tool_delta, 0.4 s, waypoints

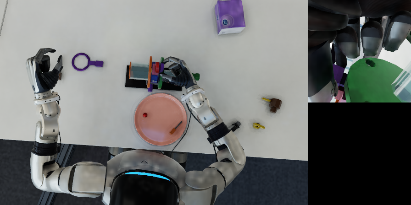R 27 744 199, -98 17 11, -12 -1 -99, 27, tips -12 -78 124, -13 -117 124, -1 -82 78, 13 -84 74, 29 -88 66. L -264 633 211, 71 -4 70, -59 -57 57, 16, tips 22 76 131, 19 104 130, 20 80 83, 32 82 74, 44 86 63. Camera 899, 0 99 12, 100 0 0

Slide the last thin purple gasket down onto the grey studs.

R473502460500500501504t500499500i500500500r500500500 L531478510522515498503t500501500i500499500m500500500
